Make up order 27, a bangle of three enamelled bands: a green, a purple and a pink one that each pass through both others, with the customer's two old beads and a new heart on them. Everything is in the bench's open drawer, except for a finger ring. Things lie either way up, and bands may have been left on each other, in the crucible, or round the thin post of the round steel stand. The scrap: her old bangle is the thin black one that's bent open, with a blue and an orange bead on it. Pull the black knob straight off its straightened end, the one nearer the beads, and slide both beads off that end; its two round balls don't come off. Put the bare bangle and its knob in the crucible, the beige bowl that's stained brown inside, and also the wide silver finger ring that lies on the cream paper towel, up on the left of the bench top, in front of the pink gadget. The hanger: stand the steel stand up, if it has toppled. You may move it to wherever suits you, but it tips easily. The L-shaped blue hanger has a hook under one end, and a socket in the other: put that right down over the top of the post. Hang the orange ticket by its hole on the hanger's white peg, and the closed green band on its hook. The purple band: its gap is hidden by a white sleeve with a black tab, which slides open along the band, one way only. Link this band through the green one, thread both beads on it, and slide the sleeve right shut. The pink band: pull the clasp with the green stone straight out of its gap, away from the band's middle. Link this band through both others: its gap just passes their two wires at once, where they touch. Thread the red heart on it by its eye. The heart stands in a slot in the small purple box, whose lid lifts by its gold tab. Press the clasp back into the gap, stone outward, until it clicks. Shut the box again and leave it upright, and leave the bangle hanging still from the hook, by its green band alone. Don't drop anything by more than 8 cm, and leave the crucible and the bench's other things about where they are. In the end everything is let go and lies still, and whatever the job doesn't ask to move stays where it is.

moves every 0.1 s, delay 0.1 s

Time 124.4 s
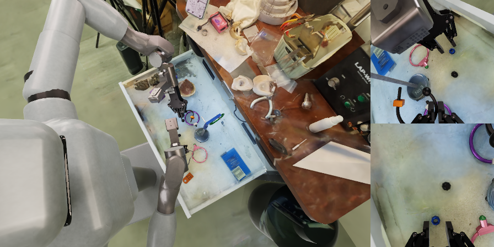C575 R491720283496596529598499519024e477671187 L495704315527562426413549508005e418608373

R502489502514503501500
R504488506517505500500
R502488507518507501500
R503489508518508501500
R503489509517508500500e460497491
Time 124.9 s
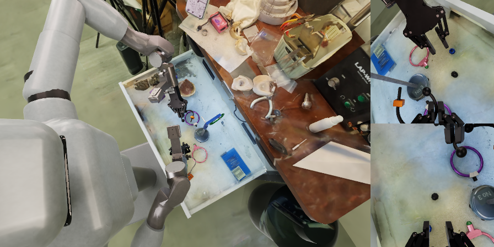C575 R494713287499584555599494511024e460672180 L495704315527562426413549508005e418608373

R504489509517509500500
R505488509517508500500
R505489509517508500500
R505489509517508500500
R504490509516508500500
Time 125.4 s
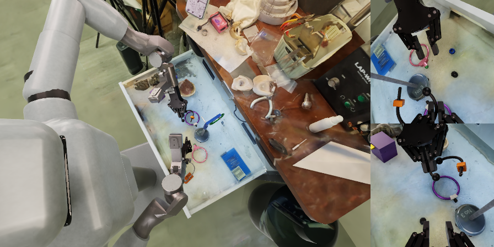C575 R498706293510562578599491495024e442670177 L495704315527562426413549508005e418608373

R505491508516508500500e485494495
R505491509517508500500e490495495
R506493508516507500500
R505492509516507500500
R507490509517508500500
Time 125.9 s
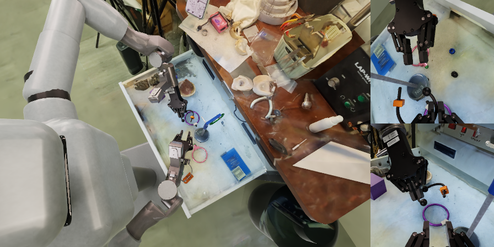C575 R501699298522534592598494479024e435667176 L495704315527562426413549508005e418608373

R506491509517508500500e501501502
R505497508510505500500e509503498
R501501508503501500500
R503498508503501500500
R503498508503501500500
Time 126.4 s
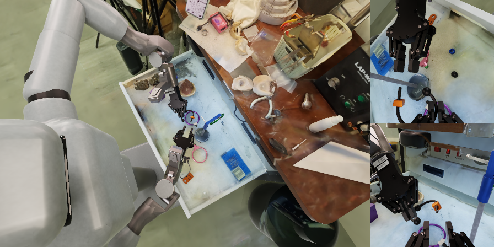C575 R504696302530516594595499469024e435668177 L495704315527562426413549508005e418608373

R503499508503501500500e513504499
R502498506e515504495
R500500503
hold
hold
